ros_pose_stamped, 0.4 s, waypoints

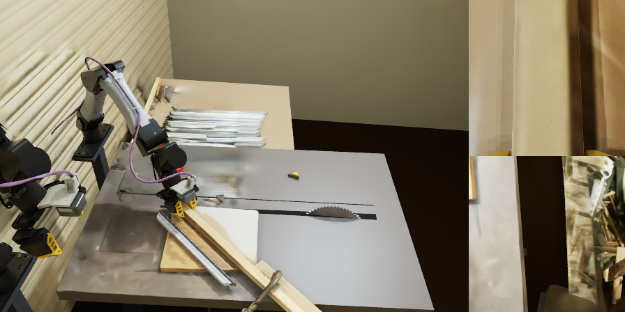R 274 -349 306, 48 0 -87, 0 -100 0, 93. L 424 -20 30, 46 -39 -80, -65 -76 -1, 27. Camera 676 -855 958, -10 76 -64, 99 13 0
right_pose: {position: {x: 0.2737, y: -0.3489, z: 0.3061}, orientation: {x: 0.968, y: 0.000, z: 0.250, w: 0.000}}
right_gripper: {position: 0.0930}
left_pose: {position: {x: 0.4239, y: -0.0203, z: 0.0296}, orientation: {x: 0.889, y: -0.330, z: 0.298, w: 0.107}}
left_gripper: {position: 0.0274}

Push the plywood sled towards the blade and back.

right_pose: {position: {x: 0.2736, y: -0.3489, z: 0.3061}, orientation: {x: 0.968, y: 0.001, z: 0.250, w: 0.000}}
left_pose: {position: {x: 0.3348, y: -0.0219, z: 0.0281}, orientation: {x: 0.900, y: -0.334, z: 0.263, w: 0.095}}
left_gripper: {position: 0.0000}
